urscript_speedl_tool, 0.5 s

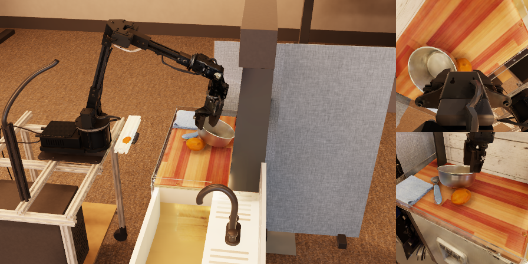R 23 658 1110, -19 98 7, -78 -10 -62, 37. Camera 761, 0 53 85, 100 0 0

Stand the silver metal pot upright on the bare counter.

speedl(in_tool([-0.022, -0.018, -0.002, -0.03, 0.00, 0.03]), a=5)
rq_move(69)
